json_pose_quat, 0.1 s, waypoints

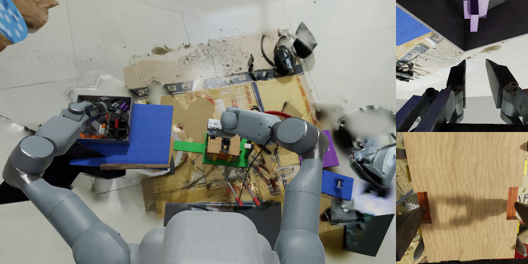R 503 -88 144, 1 1 -100, 100 -5 1, 97. L 641 399 246, 61 -34 -71, 48 88 0, 22. Camera 71 31 1518, 33 1 -95, 6 -100 1
{"right": {"position": [0.503, -0.088, 0.144], "rotation": [0.001, 0.725, 0.689, 0.009], "gripper": 0.097}, "left": {"position": [0.641, 0.399, 0.246], "rotation": [0.368, 0.229, 0.896, -0.096], "gripper": 0.022}}

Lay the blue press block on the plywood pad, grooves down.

{"right": {"rotation": [0.002, 0.724, 0.690, 0.000], "gripper": 0.098}, "left": {"position": [0.641, 0.400, 0.247], "rotation": [0.370, 0.230, 0.895, -0.096]}}
